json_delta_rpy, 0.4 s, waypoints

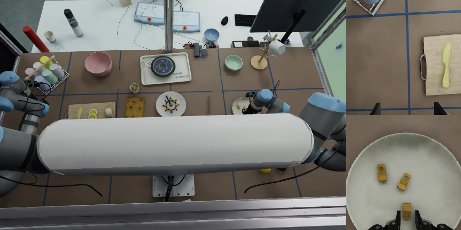R 385 -548 31, 0 0 -100, 8 -100 0, 28. L 390 809 215, -13 2 -99, -4 -100 -2, 88. Camera -165 23 1438, 37 -2 -93, -4 -100 1

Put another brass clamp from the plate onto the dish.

{"right": {"position": {"x": 2.1, "y": 1.9, "z": -4.7}, "rotation": {"roll": 0.1, "pitch": -0.1, "yaw": 0.1}}}
